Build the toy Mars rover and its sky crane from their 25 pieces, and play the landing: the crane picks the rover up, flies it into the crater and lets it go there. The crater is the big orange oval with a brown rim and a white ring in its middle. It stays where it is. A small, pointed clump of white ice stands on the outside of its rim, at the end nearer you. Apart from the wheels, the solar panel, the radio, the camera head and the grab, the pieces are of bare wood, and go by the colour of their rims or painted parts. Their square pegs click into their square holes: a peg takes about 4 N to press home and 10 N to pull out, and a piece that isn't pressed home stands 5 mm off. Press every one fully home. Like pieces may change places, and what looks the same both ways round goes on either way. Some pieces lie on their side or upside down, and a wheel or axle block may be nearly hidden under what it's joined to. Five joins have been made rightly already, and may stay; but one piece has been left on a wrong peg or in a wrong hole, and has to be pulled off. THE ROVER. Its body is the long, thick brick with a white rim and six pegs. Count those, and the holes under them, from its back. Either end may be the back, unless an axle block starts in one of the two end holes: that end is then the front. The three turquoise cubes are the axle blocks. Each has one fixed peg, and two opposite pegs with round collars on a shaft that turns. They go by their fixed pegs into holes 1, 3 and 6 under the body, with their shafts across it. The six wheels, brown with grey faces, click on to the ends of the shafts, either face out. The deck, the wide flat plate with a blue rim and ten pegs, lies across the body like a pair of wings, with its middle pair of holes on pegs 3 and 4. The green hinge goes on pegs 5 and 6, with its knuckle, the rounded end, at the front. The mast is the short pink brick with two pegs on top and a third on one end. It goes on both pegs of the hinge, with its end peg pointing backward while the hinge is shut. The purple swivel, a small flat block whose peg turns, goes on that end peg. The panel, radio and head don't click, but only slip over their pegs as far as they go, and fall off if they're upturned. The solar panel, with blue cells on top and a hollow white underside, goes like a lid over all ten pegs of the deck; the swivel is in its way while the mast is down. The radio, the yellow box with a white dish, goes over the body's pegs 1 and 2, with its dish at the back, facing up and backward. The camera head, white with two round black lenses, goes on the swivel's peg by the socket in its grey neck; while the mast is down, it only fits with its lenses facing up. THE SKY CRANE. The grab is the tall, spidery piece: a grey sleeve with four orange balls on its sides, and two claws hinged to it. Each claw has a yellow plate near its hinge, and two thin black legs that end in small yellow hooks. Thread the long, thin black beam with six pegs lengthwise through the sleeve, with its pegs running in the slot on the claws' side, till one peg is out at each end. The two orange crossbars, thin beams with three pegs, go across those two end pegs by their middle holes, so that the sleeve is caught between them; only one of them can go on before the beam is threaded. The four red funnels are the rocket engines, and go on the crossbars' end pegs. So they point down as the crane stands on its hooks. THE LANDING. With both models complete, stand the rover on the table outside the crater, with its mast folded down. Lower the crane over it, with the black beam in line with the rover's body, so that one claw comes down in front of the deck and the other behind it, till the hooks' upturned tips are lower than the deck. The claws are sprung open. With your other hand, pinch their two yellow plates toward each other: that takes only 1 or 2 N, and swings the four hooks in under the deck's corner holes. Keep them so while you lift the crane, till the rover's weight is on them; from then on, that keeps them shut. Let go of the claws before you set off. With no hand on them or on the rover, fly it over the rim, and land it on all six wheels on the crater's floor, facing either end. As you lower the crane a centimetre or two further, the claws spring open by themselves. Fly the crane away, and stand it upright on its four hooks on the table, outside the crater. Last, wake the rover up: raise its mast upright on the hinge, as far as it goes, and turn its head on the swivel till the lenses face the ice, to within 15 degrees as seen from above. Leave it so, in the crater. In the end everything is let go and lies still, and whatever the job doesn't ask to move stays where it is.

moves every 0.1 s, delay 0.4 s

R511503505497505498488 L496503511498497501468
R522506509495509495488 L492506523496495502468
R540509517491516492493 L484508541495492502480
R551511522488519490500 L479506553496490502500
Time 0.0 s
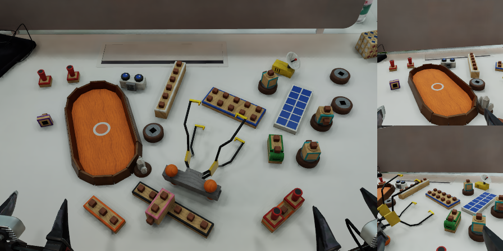C553 R556636311468498595595495532088 L431637313513499599599501487088

R559512528485519489500 L477501562496491502500
R561511531484516490500 L477498566497492502500
R553512541483508491500 L476504568494494501500
R545514549483501492500 L476510567491495501500
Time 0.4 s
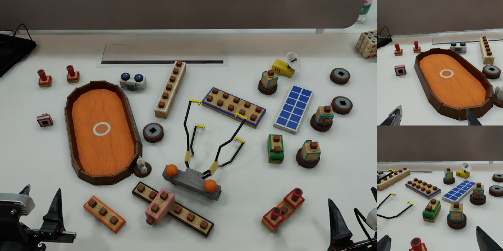C553 R570642317486514598599492515077 L426647326504516599600503496057

R536516556482494494500 L476511566489497500500
R533517559481491496500 L476515565487498500500
R528520560481488498500 L476518564486498499500
R525523558480486500500 L477519563486499498500
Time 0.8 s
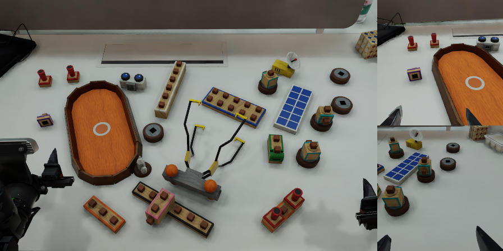C553 R590650332503541591599485504077 L416649352493525597600504506057

R512523559481483501500 L478522562486500498500
R500521561482480502500 L478524561486500497500
R489519556485480503500 L480526554487500497500
R484517550487481504500 L482525548488500497500
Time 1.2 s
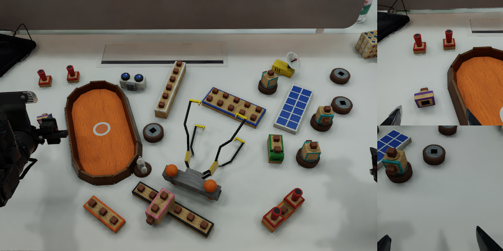C553 R601656353496559580597484517077 L407654374491538592600504508057

R485513539489485504500 L486521539490501498500
R487511532490488504500 L489518532492501498500
R490507520492491503500 L492512522494501498500
R492505513495493503500 L494508516496501498500
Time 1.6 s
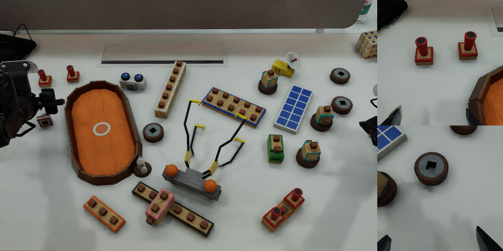C553 R603663378479574564591491541077 L398662398491552585600502509057

R494501504497496502500 L498503508
R495499500499497501500 L500499502
R496497499 L501498500
R497497500 L501496501
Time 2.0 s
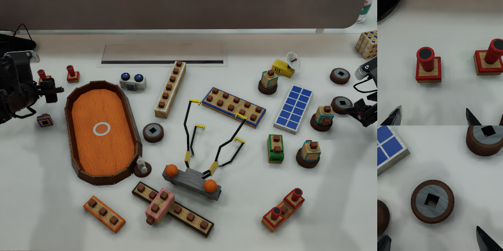C553 R599668391468580552584499554077 L393670410493561579600500509057

R497498500 L501496501
R497498499 L501496501
R498498499 L500497500
R498498500 L500498500
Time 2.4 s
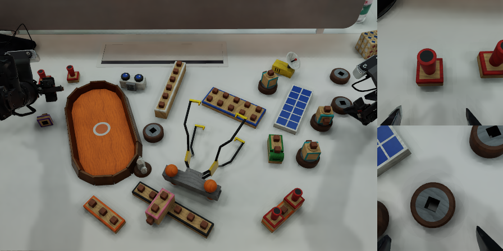C553 R599668391468580550584499555077 L393671411493561579600500508057

L500498500
hold
hold
hold
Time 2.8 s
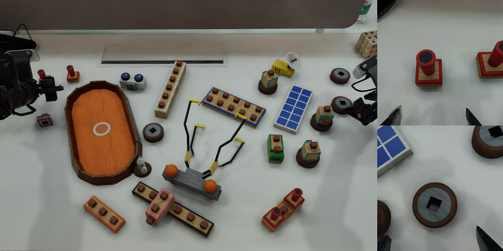C553 R598668391467580550583500556077 L393670411494561579600499508057

hold
R497507506500501500500 L497505508500499500500
R494515513 L494511515500498500500
R492521517 L493517519500497500500
R493523517 L494523518
R497517514501502498500 L496518514
R499512511501502498500 L497512511
